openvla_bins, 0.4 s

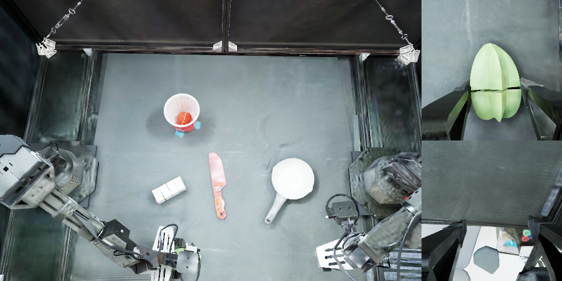R 314 292 861, 5 38 92, 99 -12 0, 65. L -74 320 959, 50 30 82, -9 95 -29, 47. Camera 1028, -1 -30 -95

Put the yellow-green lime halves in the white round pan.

138 140 121 128 123 113 251 128 128 128 128 127 128 151
